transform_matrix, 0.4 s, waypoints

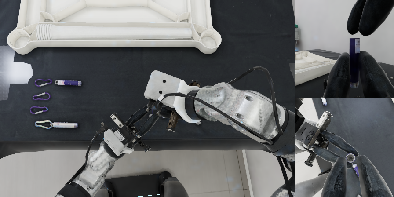R 278 -61 171, 23 52 -82, 92 -40 0, 13. L 277 -49 132, 55 -76 35, -81 -58 1, 12. Camera 149 -8 719, 26 -5 -96, -11 -99 3
right matrix: 0.328 0.916 0.232 0.278 0.755 -0.402 0.519 -0.061 0.568 0.005 -0.823 0.171; gripper: 0.013
left matrix: -0.193 -0.814 0.548 0.277 0.293 -0.581 -0.759 -0.049 0.936 0.014 0.351 0.132; gripper: 0.012

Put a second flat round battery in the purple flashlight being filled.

right matrix: 0.333 0.915 0.228 0.272 0.754 -0.403 0.518 -0.071 0.566 -0.001 -0.824 0.174; gripper: 0.014
left matrix: -0.194 -0.813 0.548 0.277 0.294 -0.582 -0.759 -0.049 0.936 0.014 0.352 0.132; gripper: 0.000
